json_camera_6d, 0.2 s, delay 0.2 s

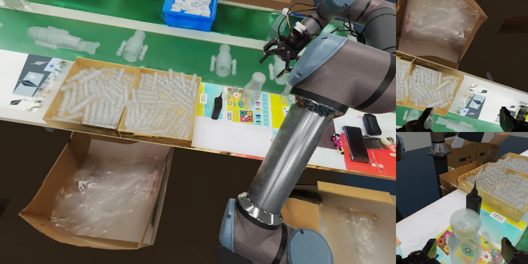R 273 -239 839, -67 69 27, -62 -72 33, 88. L -456 -50 356, -21 0 98, -97 15 -21, 88. Camera 757, 11 -48 -87
{"right": {"position": [0.273, -0.239, 0.839], "rotation": [-0.422, -0.048, -0.905, -0.615, -0.718, 0.325], "gripper": 0.088}, "left": {"position": [-0.456, -0.050, 0.356], "rotation": [0.150, 0.988, 0.031, -0.966, 0.153, -0.206], "gripper": 0.088}}

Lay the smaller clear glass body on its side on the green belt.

{"right": {"position": [0.265, -0.230, 0.843], "rotation": [-0.421, -0.052, -0.906, -0.615, -0.718, 0.327], "gripper": 0.088}, "left": {"position": [-0.456, -0.050, 0.356], "rotation": [0.150, 0.988, 0.032, -0.966, 0.153, -0.206], "gripper": 0.088}}
